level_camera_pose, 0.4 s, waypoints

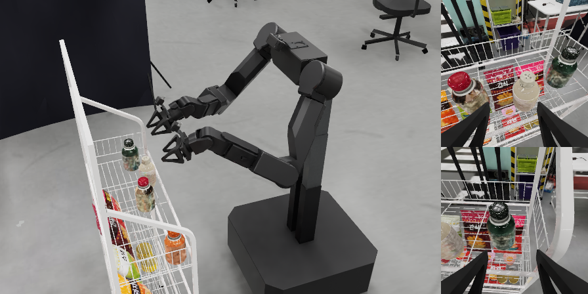R -275 1075 1698, -83 42 -37, -41 0 91, 57. L -200 1055 1496, -91 42 -2, -2 0 100, 56. Base. Camera 1218, 0 56 83, 100 0 0
R431769674417542463459500591057 L450764624409542498498500600056 B500500500

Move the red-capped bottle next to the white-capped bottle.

R444772691423543453448499585058 L455763609410541487485500599068
